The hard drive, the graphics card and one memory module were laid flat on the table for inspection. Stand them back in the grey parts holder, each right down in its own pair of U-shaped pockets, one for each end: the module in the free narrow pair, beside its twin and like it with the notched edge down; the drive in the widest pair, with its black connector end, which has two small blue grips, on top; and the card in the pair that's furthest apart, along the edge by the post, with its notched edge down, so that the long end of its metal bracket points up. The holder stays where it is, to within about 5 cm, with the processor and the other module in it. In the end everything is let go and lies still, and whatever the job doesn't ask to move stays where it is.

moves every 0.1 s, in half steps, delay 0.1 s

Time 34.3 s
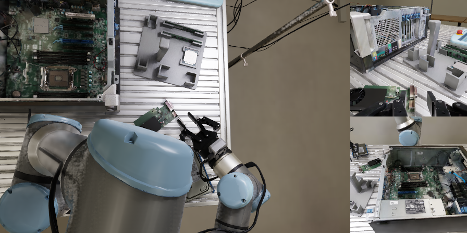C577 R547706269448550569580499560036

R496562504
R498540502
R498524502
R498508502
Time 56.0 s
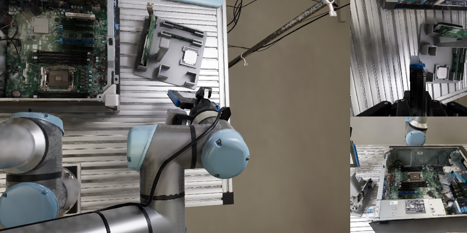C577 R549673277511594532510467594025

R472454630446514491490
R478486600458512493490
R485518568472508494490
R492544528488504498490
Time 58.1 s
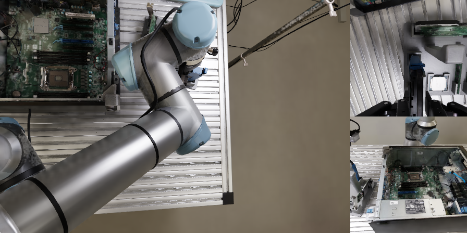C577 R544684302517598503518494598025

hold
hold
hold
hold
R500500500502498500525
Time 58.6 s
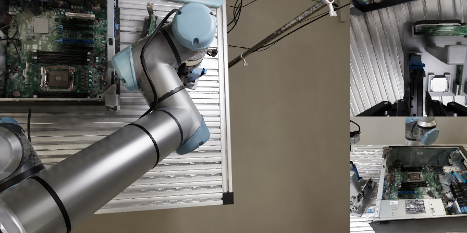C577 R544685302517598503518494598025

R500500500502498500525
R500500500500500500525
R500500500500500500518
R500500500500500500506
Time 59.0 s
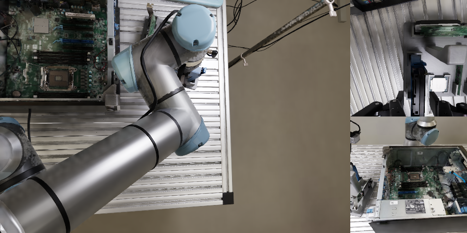C577 R544685302518598503518494598047

hold
hold
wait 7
R498478500
R494456500
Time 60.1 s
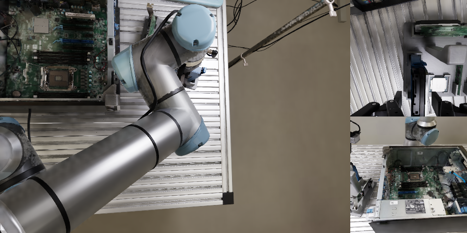C577 R544684302517598503517494598050

R492424500
R490410498
R494420498
R494442500
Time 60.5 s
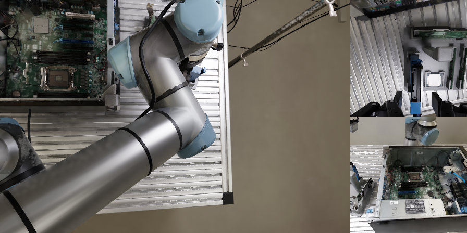C577 R542671301517598503518493598050

R498472500
R498488500
R500500500
hold
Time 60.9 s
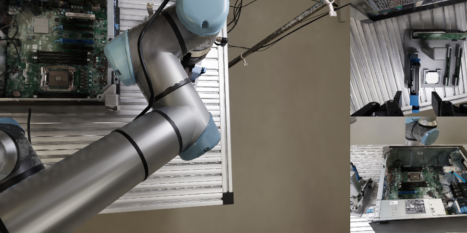C577 R542666301517598504518493598050

hold
hold
hold
hold
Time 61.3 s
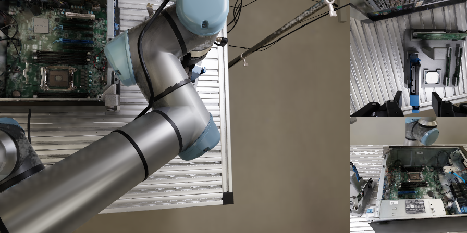C577 R542666301517598503518493598050

hold
hold
hold
hold
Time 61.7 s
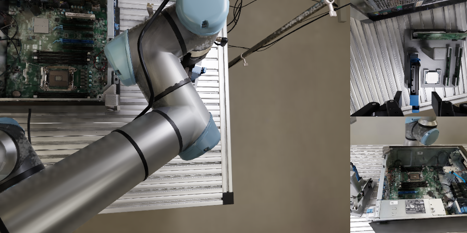C577 R542666301518598503517493598050

hold
hold
hold
hold
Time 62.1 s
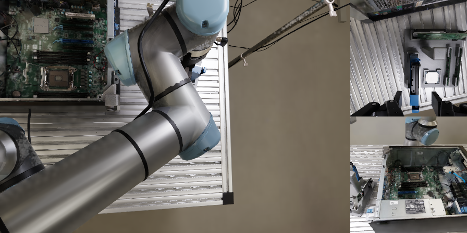C577 R542666302518598503517493598050

done
